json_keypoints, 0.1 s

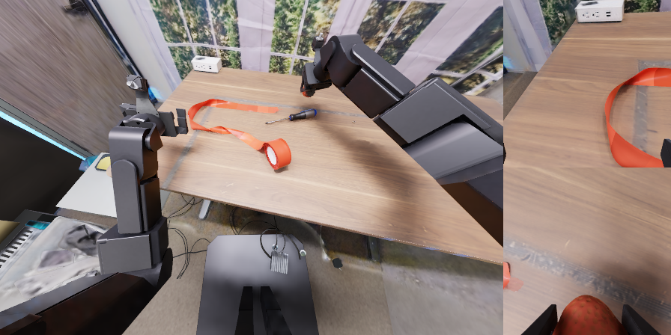R 731 -189 98, 50 9 -86, 17 -99 -1, 39. L 578 277 121, 95 6 -30, 2 -99 -14, 99. Base. Camera 217 27 400, 50 -1 -86, -1 -100 0
{"right": {"points": [670.9, -199.7, 201.1, 726.3, -159.5, 98.1, 736.3, -218.0, 97.8]}, "left": {"points": [464.0, 269.5, 157.4, 579.6, 218.1, 113.2, 576.9, 336.2, 129.7]}, "base": [0.0, 0.0, 0.000]}

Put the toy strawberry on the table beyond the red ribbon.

{"right": {"points": [716.1, -166.0, 199.9, 772.5, -129.1, 97.7, 782.3, -176.4, 97.5]}, "left": {"points": [464.0, 269.4, 157.3, 579.5, 217.9, 113.1, 576.9, 336.1, 129.6]}}
